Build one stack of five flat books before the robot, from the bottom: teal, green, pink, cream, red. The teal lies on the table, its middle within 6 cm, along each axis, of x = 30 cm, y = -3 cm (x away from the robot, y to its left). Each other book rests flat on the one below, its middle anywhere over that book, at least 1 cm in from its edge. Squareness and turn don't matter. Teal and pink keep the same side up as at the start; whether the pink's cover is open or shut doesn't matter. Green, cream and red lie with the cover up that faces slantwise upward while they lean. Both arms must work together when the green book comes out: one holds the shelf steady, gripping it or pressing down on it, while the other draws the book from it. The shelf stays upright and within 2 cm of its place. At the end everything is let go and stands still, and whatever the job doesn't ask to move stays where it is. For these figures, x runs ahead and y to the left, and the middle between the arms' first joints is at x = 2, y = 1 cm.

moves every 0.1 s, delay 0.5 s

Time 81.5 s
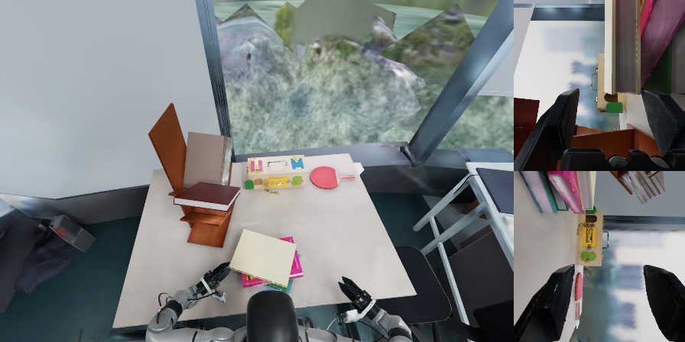C549 R565728314437502577499400502058e582692255 L465735329577500564501600499053e421700272

L528446517496490503500
L536452523495487505500
L538457527494485507500
L538458528493482509500
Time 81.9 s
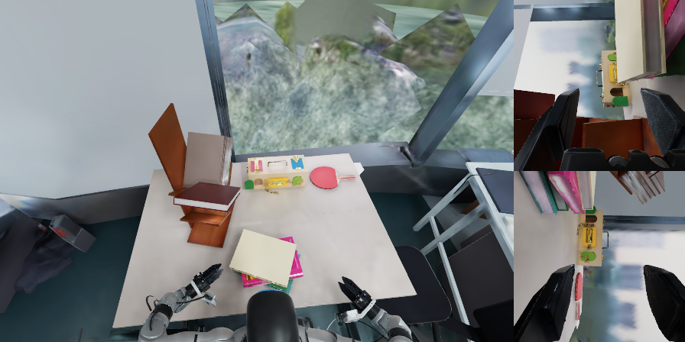C549 R565728314437502577499400502058e582692255 L459723326577503564497600499053e421689267

L535459529493481510500
L527458526493479510500
L517457524494476510500
L502457522495473510500
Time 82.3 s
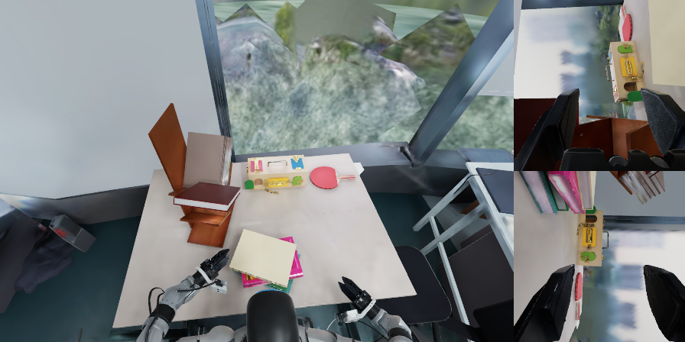C549 R565728314437502577499400502058e582692255 L470704332569511572490599495053e424680263

L494465520492472509500
L485469518491471508500
L482468513491473507500
L474467508492473505500
